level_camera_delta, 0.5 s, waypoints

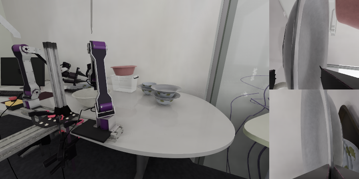R -326 174 918, -22 28 94, 6 96 -27, 3. L -444 173 991, 90 31 29, 30 -95 9, 39. Camera 348, 0 27 96, 100 0 0

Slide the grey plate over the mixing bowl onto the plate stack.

R500499500500500501497 L500502501500500500461
